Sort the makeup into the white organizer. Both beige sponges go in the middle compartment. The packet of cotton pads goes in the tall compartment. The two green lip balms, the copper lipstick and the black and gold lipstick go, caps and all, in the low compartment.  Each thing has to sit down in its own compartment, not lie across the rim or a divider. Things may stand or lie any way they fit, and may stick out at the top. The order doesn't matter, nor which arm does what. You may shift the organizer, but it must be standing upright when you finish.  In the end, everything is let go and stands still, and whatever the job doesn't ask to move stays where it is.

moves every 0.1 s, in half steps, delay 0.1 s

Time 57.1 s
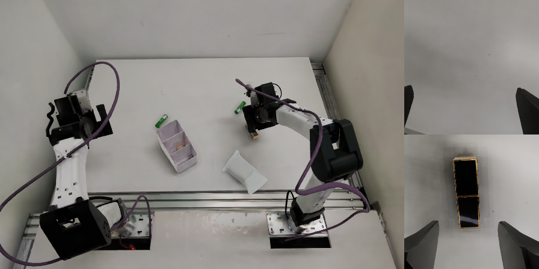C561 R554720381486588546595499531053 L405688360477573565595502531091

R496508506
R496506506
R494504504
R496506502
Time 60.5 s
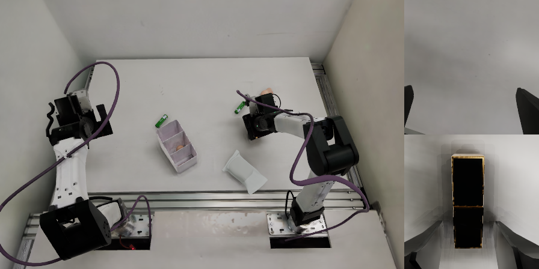C561 R555731379482587545593500537045 L405688360477573565595502531091

R502502496500498500488
R502502498500500500488
R500500500500500502491
hold
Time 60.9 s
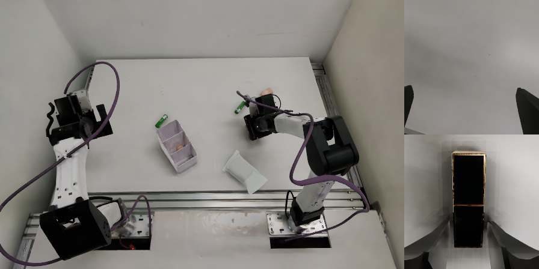C561 R555731379482588545593500538033 L405688360477573565595502531091

hold
hold
R500498500500500500467
R500498500500500500467
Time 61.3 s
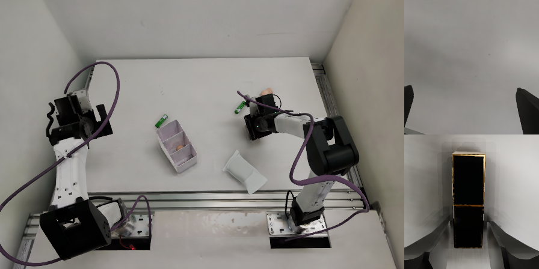C561 R555731379481587545593500538028 L405688360477573565595502531091

R500498498500500500479
R500498498500500500479
R500500498500500500479
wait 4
R498468498494508500490
R496438496488516503490
R485420491482524505490
R473408490483532507490
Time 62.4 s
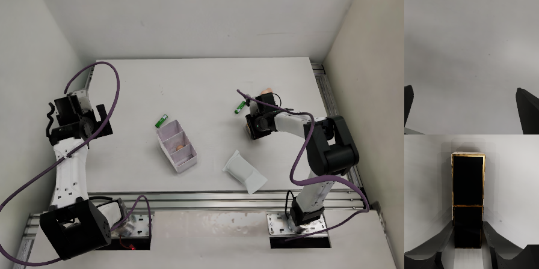C561 R555729378482589542594502535022 L405688360477573565595502531091

R452414480479538508490
R437430461472542506490
R445452460474536504490
R446462456472540502490
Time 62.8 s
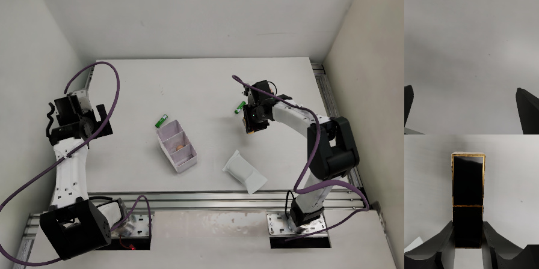C561 R546717377482591537597510523022 L405688360477573565595502531091

R448472456468544501490
R455476465472540500490
R445476464470542500490
R443478458468544501490
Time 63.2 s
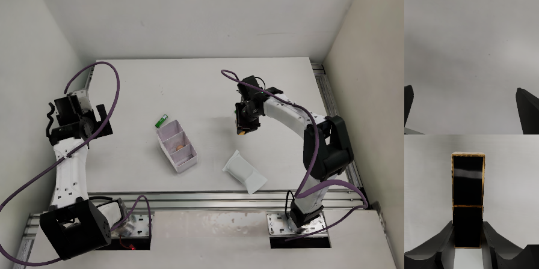C561 R537712372483594528599516507022 L405688360477573565595502531091

R449478464472540498490
R441476461472540500490
R438474455468542501490
R449478462472538500490
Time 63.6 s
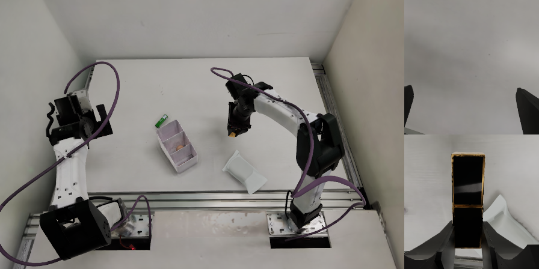C561 R528708367485597520598518489022 L405688360477573565595502531091

R441474459470540500490
R438474453466542503490
R444476458470538500490
R438476455468538503490
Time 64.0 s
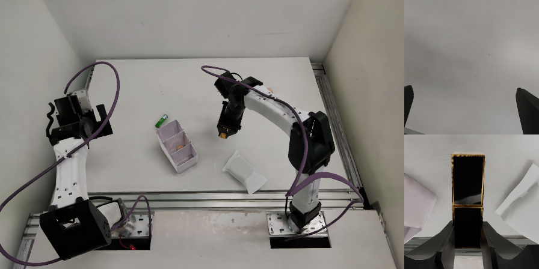C561 R518704364484598512594518471022 L405688360477573565595502531091

R436474449466540501490
R444476456468536501490
R438474453468538501490
R436474449464540501490
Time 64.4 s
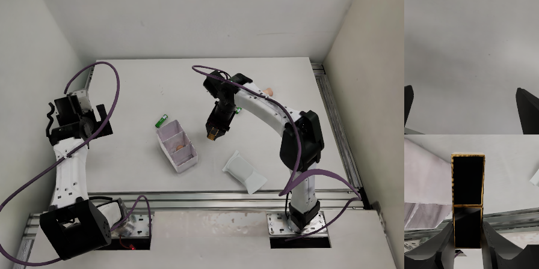C561 R508700359482598503588518456022 L405688360477573565595502531091

R444476456468538501490
R438476453466538501490
R436474449464540501490
R444476456468536499490
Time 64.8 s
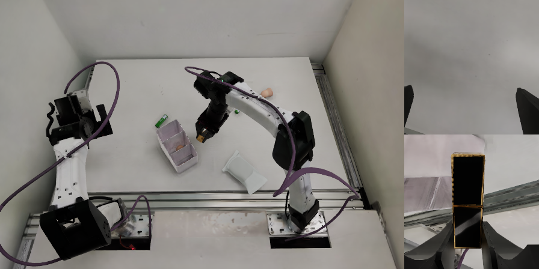C561 R499696355478597495579515441022 L405688360477573565595502531091

R436478453466538501490
R434478447464540499490
R444484454468536499490
R455494461472530498490
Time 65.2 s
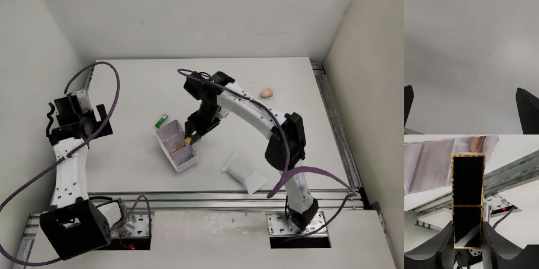C561 R488692350473595488569510428022 L405688360477573565595502531091

R469506468476524496490
R480514480478522496490
R485522483482518495490
R489552483484514497490
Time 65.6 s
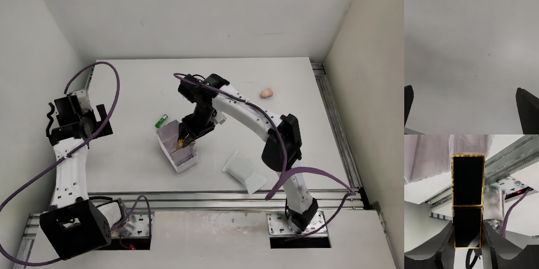C561 R484691347470594483560505420022 L405688360477573565595502531091

R493574485486510497490
R493564487490508497490
R487542493496506502490
R482528499500504506490
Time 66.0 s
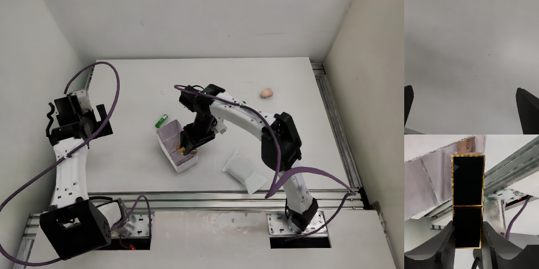C561 R484702345473594478557497418022 L405688360477573565595502531091

R488534495
R492530495
R492522495
R493518493
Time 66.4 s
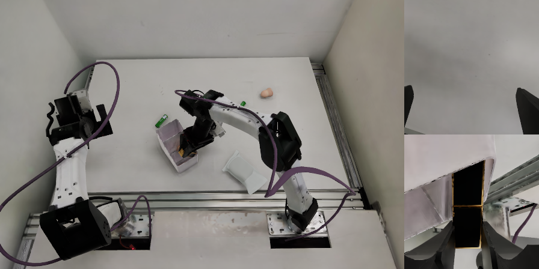C561 R483708346471593479556499417022 L405688360477573565595502531091

R495516492
R495516490
R495514490
R497516490
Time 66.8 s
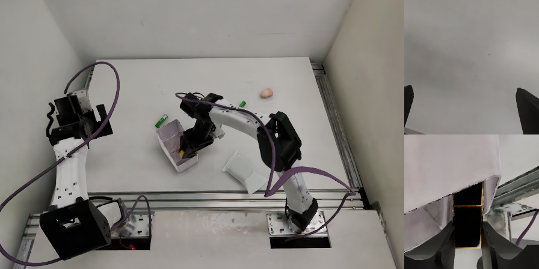C561 R483712346470593480556500417022 L405688360477573565595502531091

R497512488
R497508488496502496490
R497502490496502496490
R499502488494502496490
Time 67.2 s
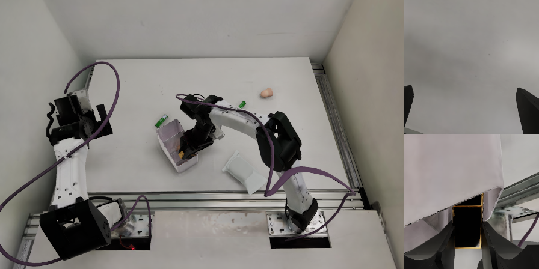C561 R483713346469593480556501417022 L405688360477573565595502531091

R499502488494502496490
R499502488494502496490
R499502488494502496490
R501502490
R501502492
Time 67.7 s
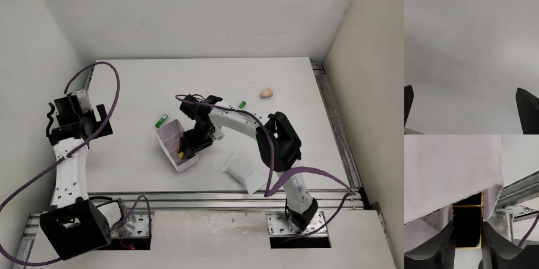C561 R482713346469593480556500417022 L405688360477573565595502531091

R502502498
hold
hold
hold
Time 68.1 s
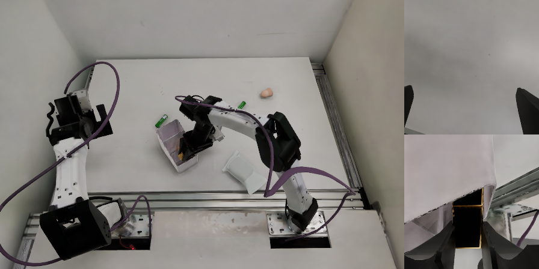C561 R483713345470593478555498417022 L405688360477573565595502531091

R498498502
R498498502
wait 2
R500498502502500502514
R500498502502500502508
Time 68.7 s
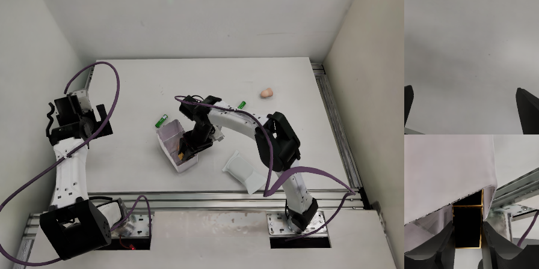C561 R483713345470593478555498417022 L405688360477573565595502531091

R500498502502500500508
hold
hold
hold
